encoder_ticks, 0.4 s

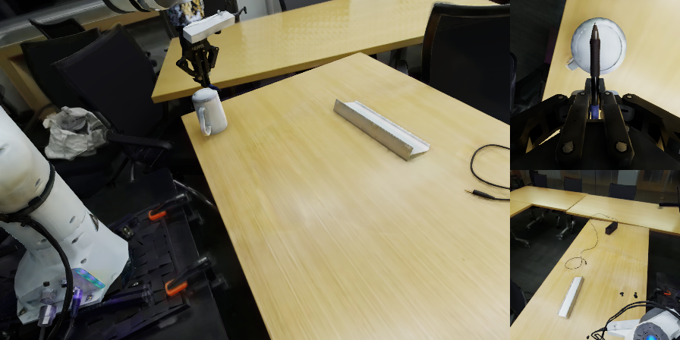R joints 23 10 19 -129 -2 137 -67, 397 353 176, -3 0 -100, 95 32 -2, 10. Camera 255 -492 556, 19 72 -66, 90 -40 -18
2304,2159,2263,578,2020,3607,1289,10

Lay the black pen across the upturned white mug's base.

2329,2200,2268,613,1986,3616,1333,0
